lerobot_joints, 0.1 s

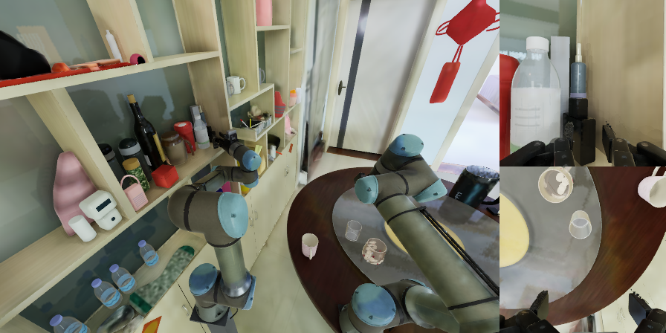R joints -71 -54 -113 -78 82 18, 374 -359 411, 45 1 -89, 0 100 1, 88. L joints -92 -90 -110 27 138 185, 540 353 579, 69 72 8, 72 -70 0, 35. Camera -357 -14 996, 81 19 -55, 17 -98 -9
{"right_j1.pos": -70.9, "right_j2.pos": -54.2, "right_j3.pos": -112.7, "right_j4.pos": -77.9, "right_j5.pos": 81.7, "right_j6.pos": 17.8, "right_grip.pos": 100, "left_j1.pos": -91.7, "left_j2.pos": -90.4, "left_j3.pos": -110.4, "left_j4.pos": 27.1, "left_j5.pos": 137.9, "left_j6.pos": 185.4, "left_grip.pos": 40}

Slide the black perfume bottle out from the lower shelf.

{"right_j1.pos": -70.9, "right_j2.pos": -54.2, "right_j3.pos": -112.7, "right_j4.pos": -77.9, "right_j5.pos": 81.7, "right_j6.pos": 17.8, "right_grip.pos": 100, "left_j1.pos": -91.6, "left_j2.pos": -91.2, "left_j3.pos": -109.7, "left_j4.pos": 27.3, "left_j5.pos": 138.3, "left_j6.pos": 185.5, "left_grip.pos": 40}
